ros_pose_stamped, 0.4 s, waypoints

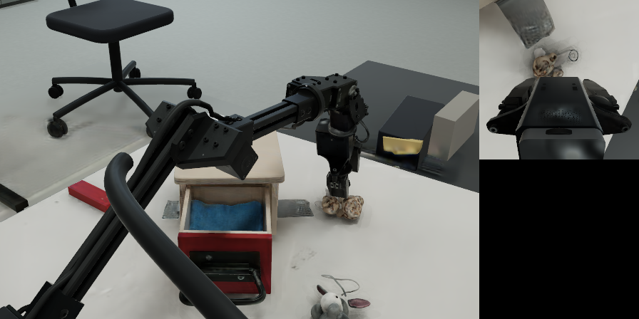R 525 -26 63, 25 1 -97, 94 24 25, 56. Camera -153 -352 512, 69 53 -49, 61 -79 0
pose: {position: {x: 0.5246, y: -0.0263, z: 0.0629}, orientation: {x: 0.613, y: 0.780, z: 0.081, w: 0.098}}
gripper: {position: 0.0555}

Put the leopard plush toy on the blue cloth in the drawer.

pose: {position: {x: 0.5273, y: -0.0223, z: 0.0339}, orientation: {x: 0.609, y: 0.781, z: 0.086, w: 0.106}}
gripper: {position: 0.0557}
